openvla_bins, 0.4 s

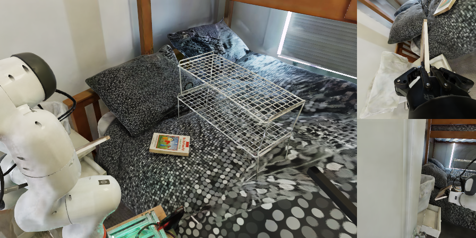R -476 163 1081, 18 -23 96, 42 90 14, 15. Camera 923, 0 -79 -61

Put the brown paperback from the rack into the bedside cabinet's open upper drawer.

101 162 137 111 116 106 1
